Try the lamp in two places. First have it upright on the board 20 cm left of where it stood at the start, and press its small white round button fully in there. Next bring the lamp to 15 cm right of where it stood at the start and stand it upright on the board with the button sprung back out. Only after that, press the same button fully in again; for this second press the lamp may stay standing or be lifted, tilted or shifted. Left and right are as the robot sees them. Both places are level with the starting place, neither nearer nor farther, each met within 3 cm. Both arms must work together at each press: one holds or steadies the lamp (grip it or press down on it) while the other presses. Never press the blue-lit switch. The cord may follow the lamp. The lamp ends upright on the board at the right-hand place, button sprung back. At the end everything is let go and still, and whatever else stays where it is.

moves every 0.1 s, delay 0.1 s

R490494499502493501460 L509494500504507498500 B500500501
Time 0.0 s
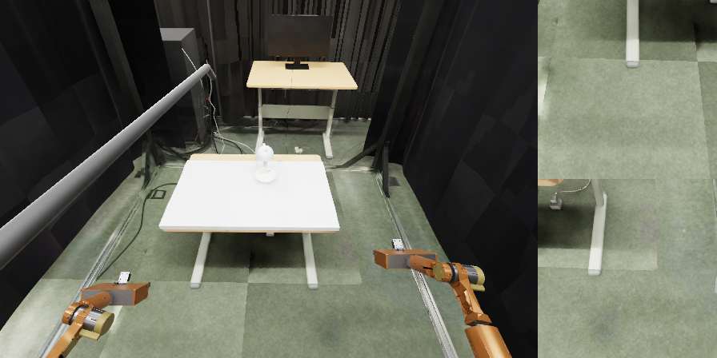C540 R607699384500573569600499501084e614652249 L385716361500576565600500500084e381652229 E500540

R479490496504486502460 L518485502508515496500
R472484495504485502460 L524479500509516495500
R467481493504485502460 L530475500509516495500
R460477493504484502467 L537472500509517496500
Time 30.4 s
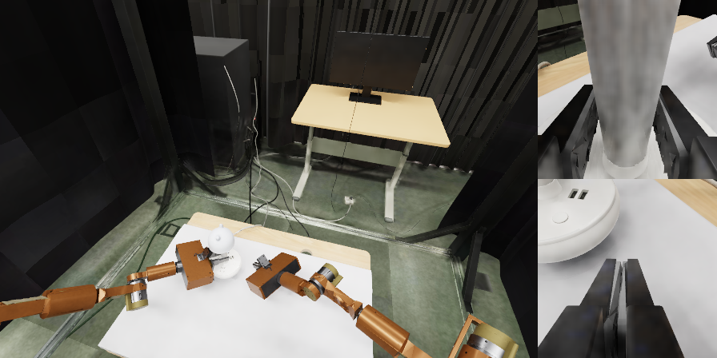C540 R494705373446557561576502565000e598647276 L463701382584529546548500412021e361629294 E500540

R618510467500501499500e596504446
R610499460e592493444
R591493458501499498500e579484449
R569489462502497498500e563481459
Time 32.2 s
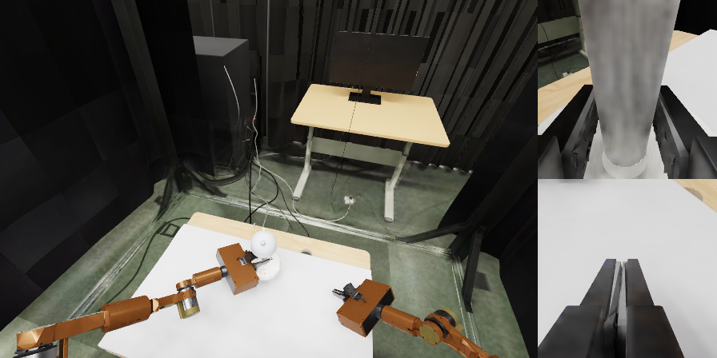C540 R554705350446558561575500566000e650643245 L504703379583525549550504414021e395639288 E500540

L588505458496501500490e572503473
L576504456496501501490e562499474
L559503461496501501490e546497478
L536501474e528497487
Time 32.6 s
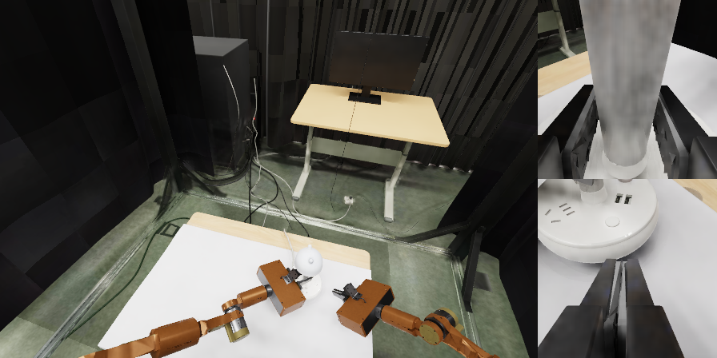C540 R554705350446558561575500566000e650643245 L537705362584528547549501413021e422641278 E500540

L514500489e511498495
L503500498
hold
hold
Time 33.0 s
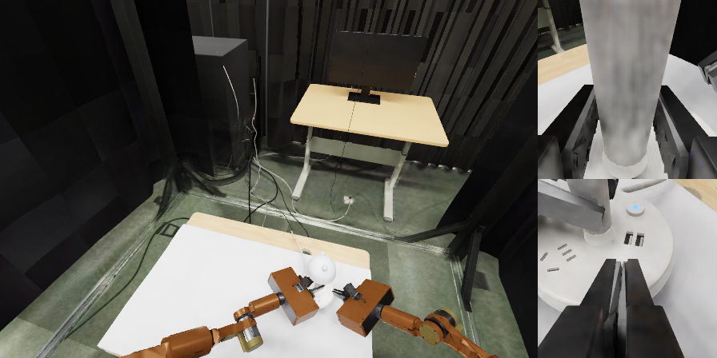C540 R554705350446558561575500566000e650643245 L544705358584529546549499413022e428640275 E500540

hold
hold
hold
hold
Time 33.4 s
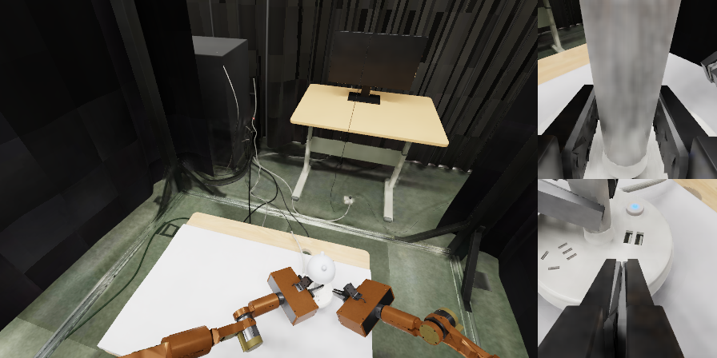C540 R554705350446558561575500566000e650643245 L543705358584529547549499413022e428640275 E500540

R499502501 L500502500
R498503502 L500504500
R499504502500500499500 L500505500
R499504502 L500504500
R498503502 L500504500
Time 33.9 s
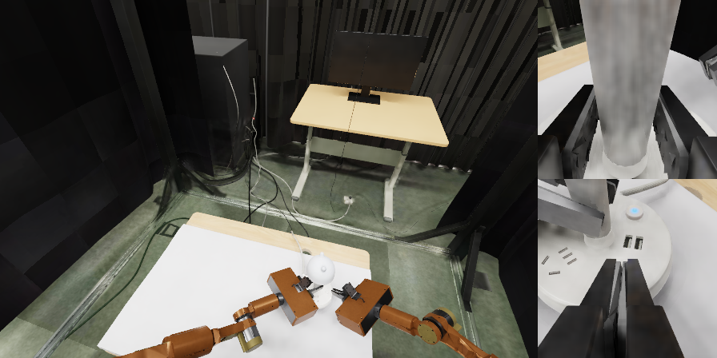C540 R553706351446558561575500566000e649644246 L543706358584529547549500413022e430639276 E500540

R498503502 L500503500
R499503502 L501503500
R499503502 L501503500500501500490
R499503501 L500503500
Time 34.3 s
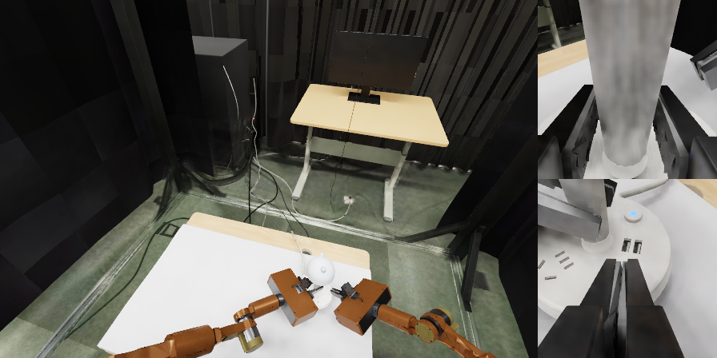C540 R553707352446558561575499566000e648644247 L543708358584529546549500413022e431638277 E500540

R499503501 L500503500
R499503501 L500504500
R498503502 L500503500
R498503502 L500503500
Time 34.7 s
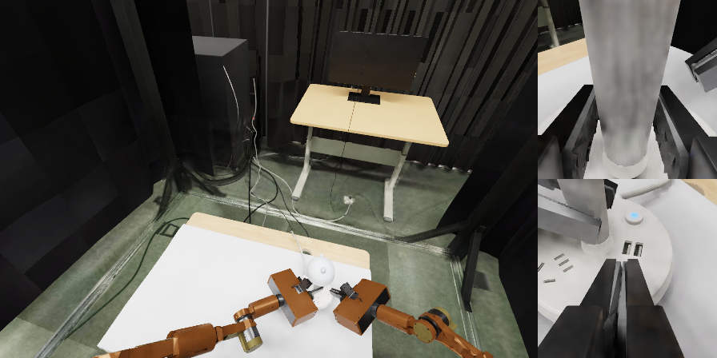C540 R553709352446558561575499566000e648644248 L544708358584528546548500412021e432637279 E500540

R499502501 L500504500
R499502501 L500504500
R500502501 L500503500
hold
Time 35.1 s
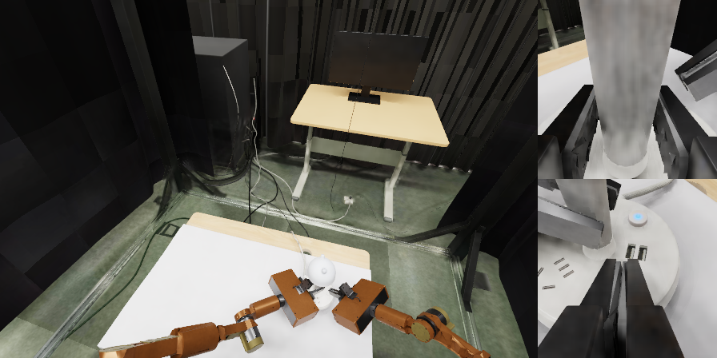C540 R552709353446558561575499566000e647644249 L545709358585528546548500412021e434636280 E500540

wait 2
L499502499
hold
R499501501
R498502503
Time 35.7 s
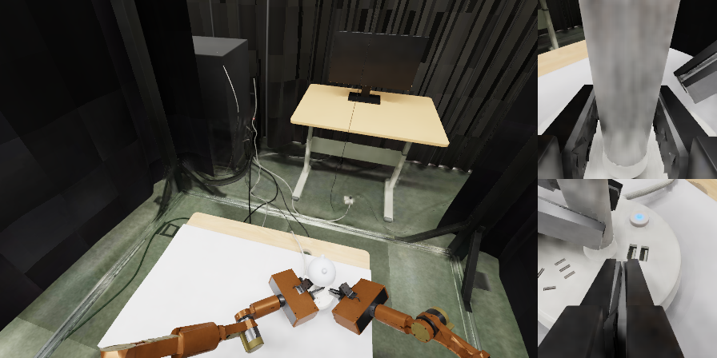C540 R552710353446558561575499566000e647644249 L545709358585527546548500412021e434635280 E500540

R498502503
R498501503
R498501503
R498501503
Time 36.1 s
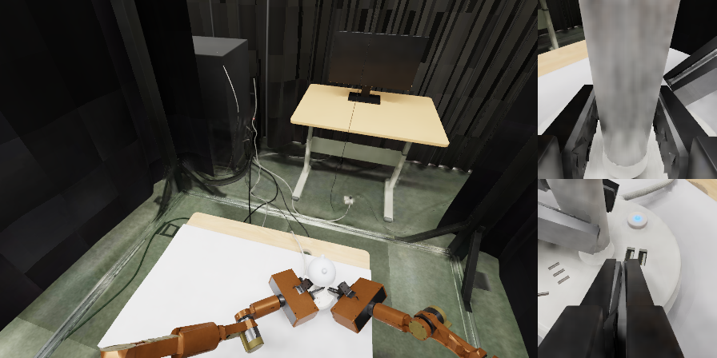C540 R551710354446558561575499566000e646645250 L545709358585527546548500412021e434635280 E500540

R498502502
R498501501
R499502501
R500503500
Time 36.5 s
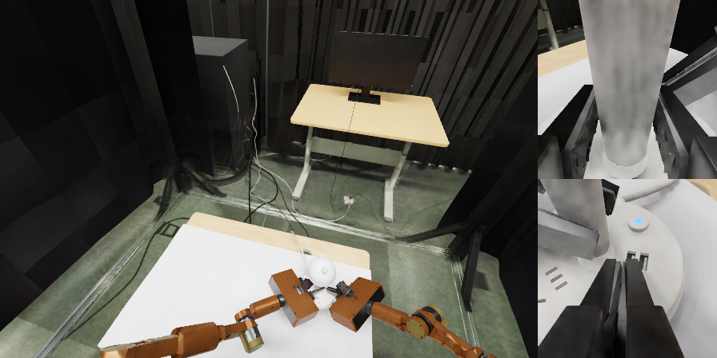C540 R551711355446558561575499566000e645645251 L545709358585527546548500412021e434635280 E500540

R500503500
R500504500
R500504501
R500504500
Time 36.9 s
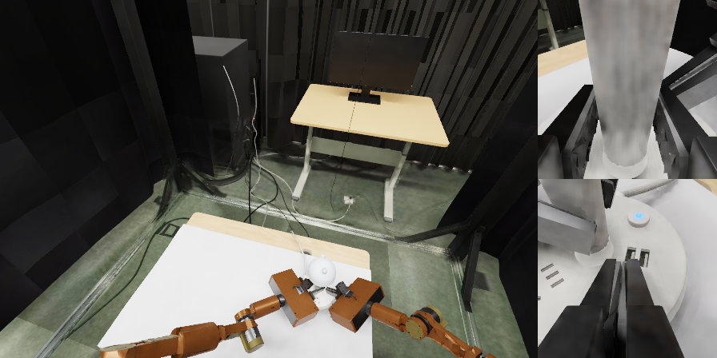C540 R550712355446558561575499566000e645645252 L545709358585527546548500412021e434635280 E500540

R500502500
R500502500
R501503499
R501504499
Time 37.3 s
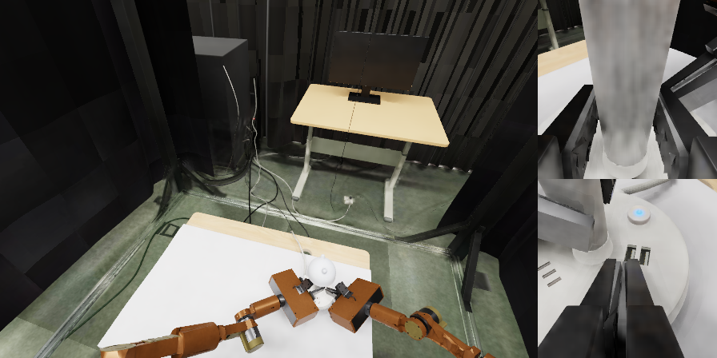C540 R550713355446558562575499566000e645645252 L545709358585527546548500412021e434635280 E500540

R501504499
R501504498
R500500500
R500500500
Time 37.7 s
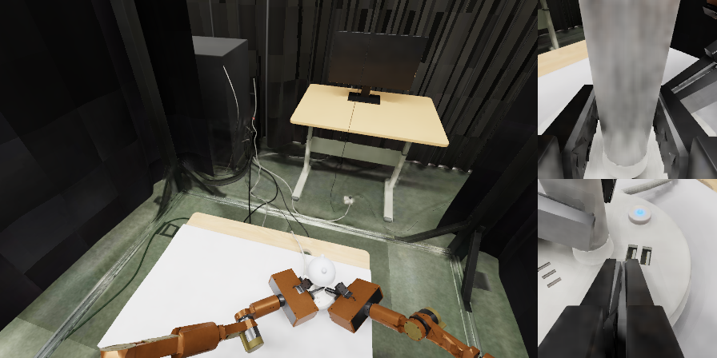C540 R550713356446557562575499566000e645645253 L544709358584527546548500412021e434635280 E500540

hold
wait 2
R501494499
R501489498
R501490498
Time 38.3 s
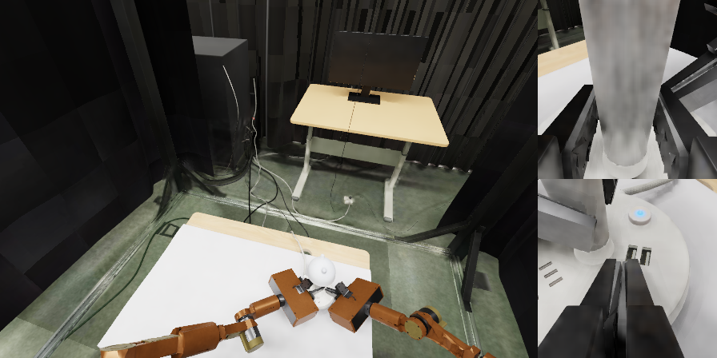C540 R550712355446557561575499567000e646645252 L544709358584527546548500412021e434635280 E500540

R502492495 L500500500500500500540
R504492492 L500500500500500500540
R503495493 L500500501500500500538
R505492490 L491494495500500500513
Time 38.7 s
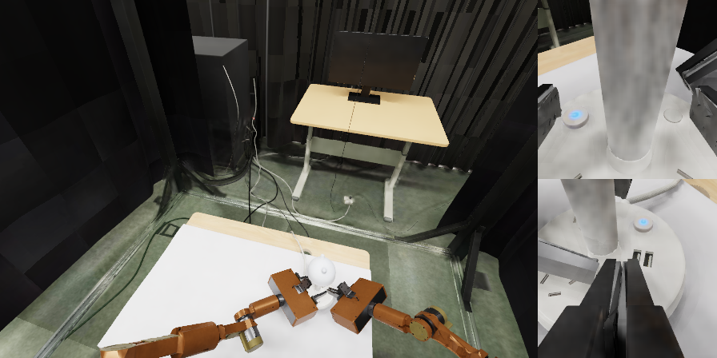C540 R551709353446558561575499567000e647644248 L544709359584528546548500412063e432636280 E500540

R508487485 L483487490
R513483477 L469485488e438522490
R515479472 L465482484e441521480
R515477468500500500540 L463479481
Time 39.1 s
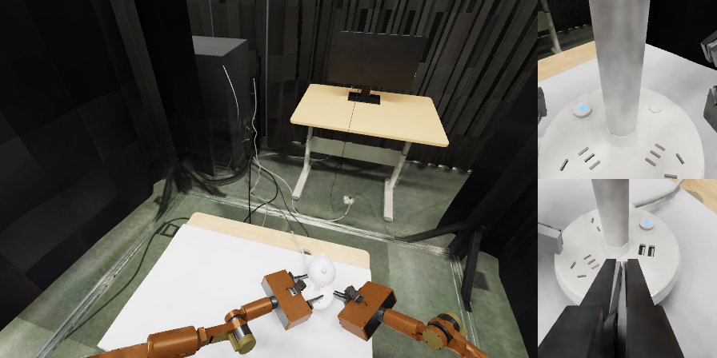C540 R555702346446557561575499567000e651643240 L537702354585528546547501412071e414643276 E500540

R517476467500500500540 L461478480
R515480471500500500534 L467482483
R512483477500500500511 L473486485
R507492487 L485493492
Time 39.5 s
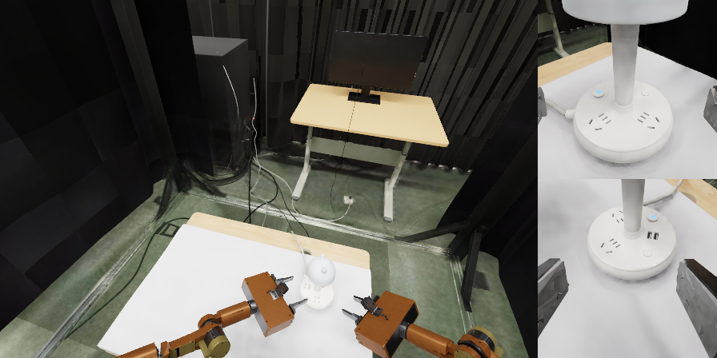C540 R561693334446557562575499567049e657638228 L523693346585528546548500412071e398649263 E500540

R503499496 L495500497e493500500
hold
hold
hold
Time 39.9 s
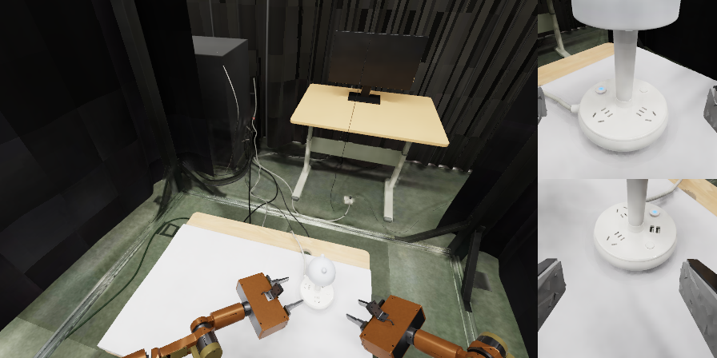C540 R562692331446557561575499567050e659636225 L520692345584528546548499412071e394650260 E500540

hold
hold
hold
hold
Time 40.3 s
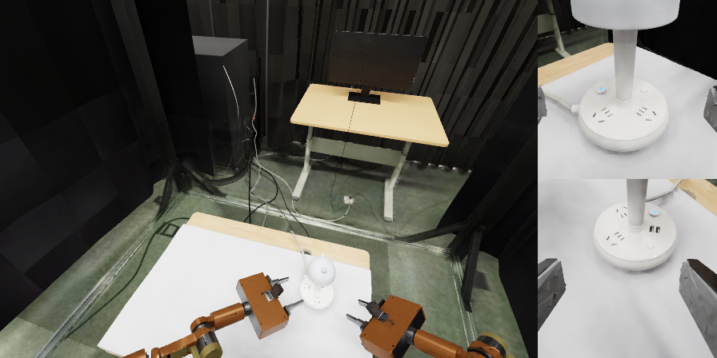C540 R562692331446557561575499567050e659636225 L520692345584528546548500412071e394650260 E500540

hold
hold
hold
hold
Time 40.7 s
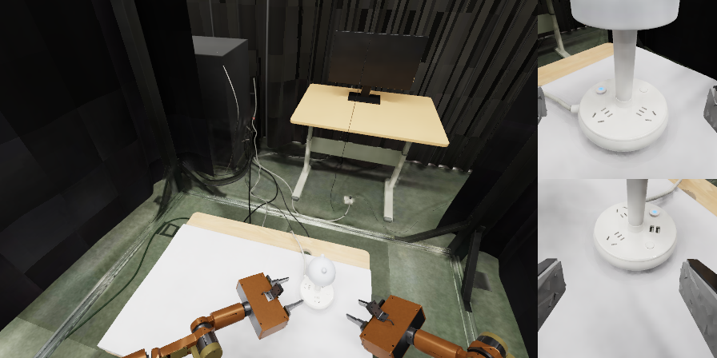C540 R562692331446557561575499567050e659636225 L521692345584528546548500412071e394650260 E500540

hold
hold
hold
hold
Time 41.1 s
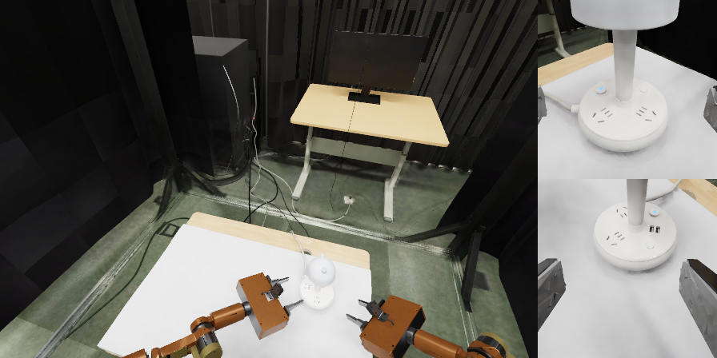C540 R562692331446557561575499567050e659636225 L521692345584528546548500412071e394650260 E500540

hold
hold
hold
hold
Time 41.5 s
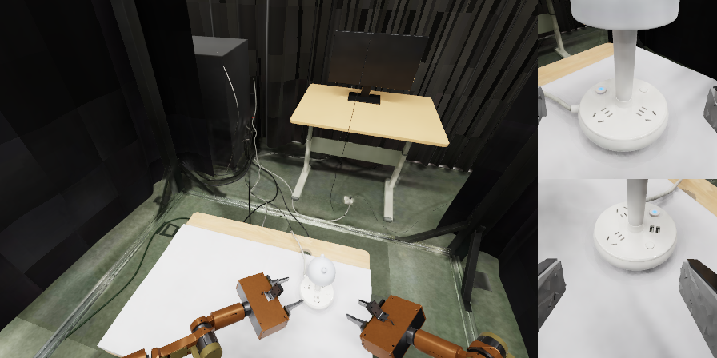C540 R562692331446557561575499567050e659636225 L521692345584528546548500412071e394650260 E500540

done
